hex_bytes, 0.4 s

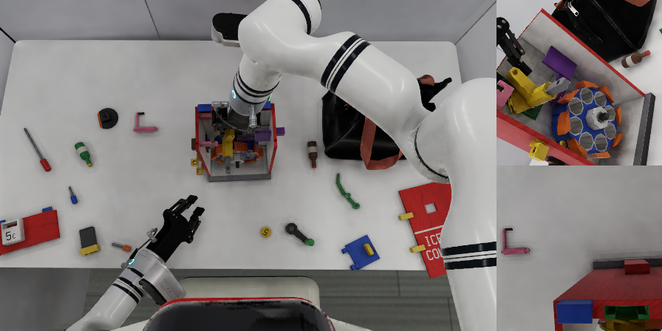R -35 658 242, -23 97 -2, 97 23 4, 27. L -118 773 111, 48 40 78, 32 75 -58, 30. Camera 866, 0 97 25, 100 0 0

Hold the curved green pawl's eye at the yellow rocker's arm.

7CF7F86BE8008008008888008008008008008007A6
